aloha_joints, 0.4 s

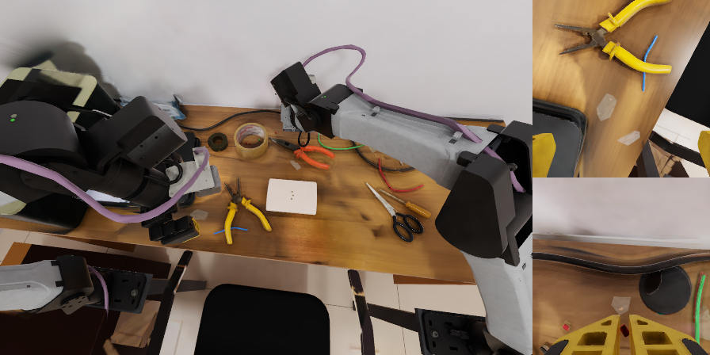R joints 45 140 120 -34 24 32, 474 -20 68, 66 9 -75, 10 -99 -3, 5. L joints -49 79 67 -65 4 16, 174 182 152, 10 -23 -97, -91 -42 1, 94. Camera 54 -3 552, 42 9 -90, 11 -99 -5
[-0.847, 1.382, 1.175, -1.127, 0.078, 0.271, 1.00, 0.785, 2.451, 2.089, -0.593, 0.413, 0.557, 0.06]

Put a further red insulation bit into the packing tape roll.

[-0.847, 1.382, 1.175, -1.127, 0.078, 0.271, 1.00, 0.862, 2.414, 2.089, -0.403, 0.155, 0.170, 0.00]
